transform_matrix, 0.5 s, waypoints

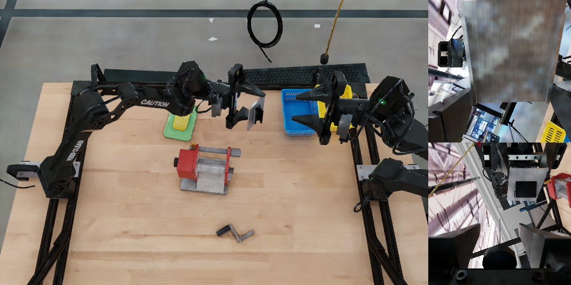R 113 -185 311, 5 100 -1, -41 1 -91, 55. L 162 -105 235, -43 -89 18, -41 1 -91, 66. Camera -297 2 1028, 41 1 -91, 1 -100 -1
right matrix: 0.912 -0.406 0.054 0.113 -0.053 0.012 0.998 -0.185 -0.406 -0.914 -0.011 0.311; gripper: 0.055
left matrix: -0.806 -0.407 -0.429 0.162 0.465 0.013 -0.885 -0.105 0.367 -0.913 0.179 0.235; gripper: 0.066

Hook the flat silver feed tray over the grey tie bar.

right matrix: 0.651 -0.754 0.094 0.119 -0.224 -0.071 0.972 -0.164 -0.726 -0.653 -0.215 0.281; gripper: 0.056
left matrix: -0.807 -0.407 -0.429 0.162 0.464 0.012 -0.886 -0.105 0.366 -0.913 0.179 0.235; gripper: 0.025
